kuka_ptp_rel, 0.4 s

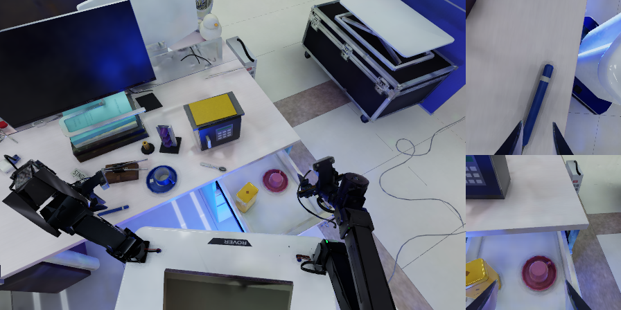R joints -7 40 20 -12 -29 -16, 261 -247 141, 78 39 -50, 44 -90 -1, 55. L joints 59 94 58 -73 14 109, 131 443 61, 4 -44 -90, -73 -62 27, 25. Camera -105 -2 873, 50 1 -87, 6 -100 2

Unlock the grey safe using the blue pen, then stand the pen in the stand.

R: GRIP(54.8)
L: PTP_REL {A1 -9.84, A2 -0.20, A3 0.02, A4 0.47, A5 -8.87, A6 -37.15}
L: GRIP(25.5)
